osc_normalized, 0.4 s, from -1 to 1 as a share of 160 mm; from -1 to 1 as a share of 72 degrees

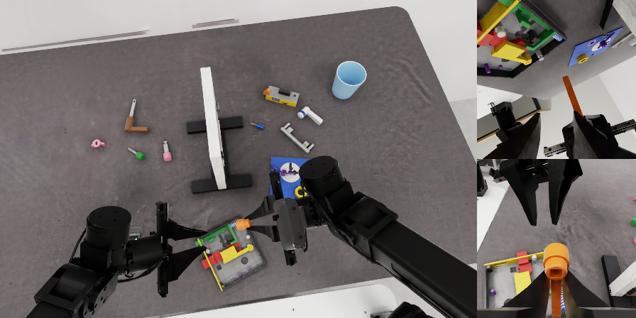R 240 -31 140, 3 87 -49, 99 2 11, 10. L 221 66 127, 13 -83 -54, 89 -14 43, 29. Camera 149 -6 747, 35 -4 -94, -14 -99 -1

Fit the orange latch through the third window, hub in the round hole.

[-0.063, 0.006, -0.012, -0.107, 0.402, -0.239, 1.00, -0.072, 0.185, -0.037, 0.107, -0.402, -0.251, 0.34]
